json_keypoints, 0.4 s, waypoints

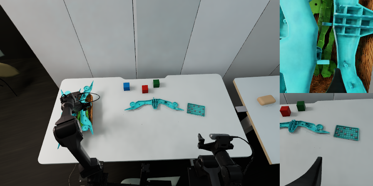R 107 -318 273, 84 -4 -53, -7 -100 -4, 100. L 375 428 148, 20 2 -98, 18 -98 2, 51. Camera -147 49 1095, 56 -2 -83, -6 -100 -2
{"right": {"points": [6.0, -313.4, 337.4, 111.3, -257.9, 275.6, 103.5, -377.4, 271.1]}, "left": {"points": [351.1, 426.4, 265.2, 381.6, 393.5, 148.4, 368.5, 463.4, 146.9]}}

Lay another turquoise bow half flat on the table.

{"right": {"points": [6.1, -313.4, 337.4, 111.4, -257.9, 275.6, 103.5, -377.4, 271.1]}, "left": {"points": [349.3, 428.3, 264.5, 378.8, 396.2, 147.1, 365.1, 466.9, 146.4]}}
